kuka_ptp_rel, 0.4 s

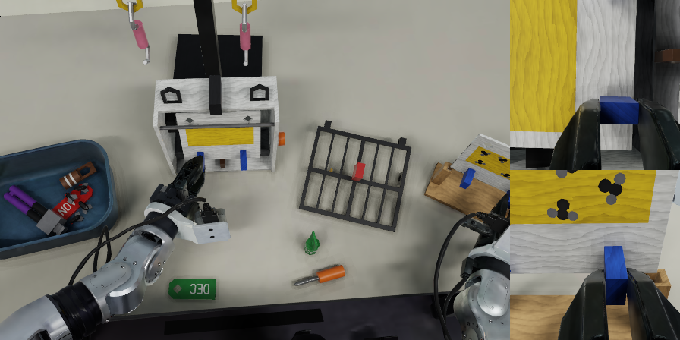R joints 10 -38 -4 2 46 -10 -24, 274 -384 77, 84 -52 -14, -52 -85 0, 10. L joints -40 51 -66 -4 20 22 16, 365 70 70, 87 -45 -22, -24 1 -97, 18. Camera 64 3 709, 41 -2 -91, -6 -100 0

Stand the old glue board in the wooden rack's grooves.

R: PTP_REL {A1 -0.68, A2 0.79, A3 0.60, A4 2.15, A5 -1.04, A6 -1.35, A7 0.78}
R: GRIP(0.0)
L: PTP_REL {A1 -0.66, A2 -0.07, A3 0.70, A4 -0.41, A5 -0.43, A6 0.51, A7 -1.50}
L: GRIP(0.0)
